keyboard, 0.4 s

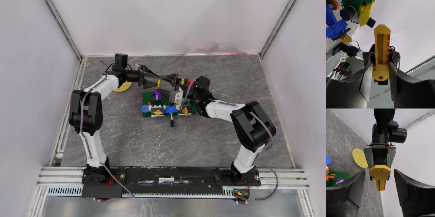R -35 726 522, -98 -6 17, 15 -84 53, 60. L -49 746 559, 97 22 6, 15 -83 53, 31. Camera 962, -3 88 48, 100 3 0

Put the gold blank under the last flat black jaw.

R> r1 x42 L> x31
